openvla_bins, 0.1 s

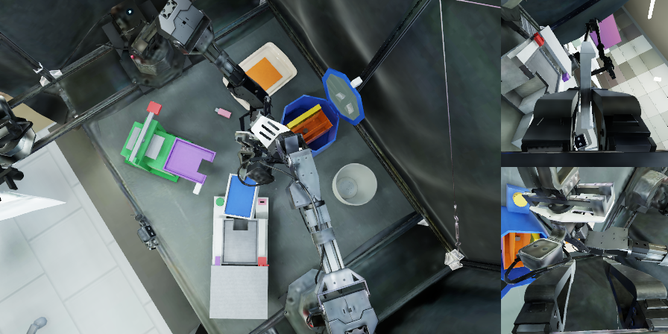R 46 -108 1025, -26 -38 89, -74 -51 -44, 35. L -15 29 1108, -18 97 -18, -45 -24 -86, 9. Camera 1283, 1 -16 -99

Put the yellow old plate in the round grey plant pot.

134 122 135 124 134 134 140 128 137 128 128 118 126 0
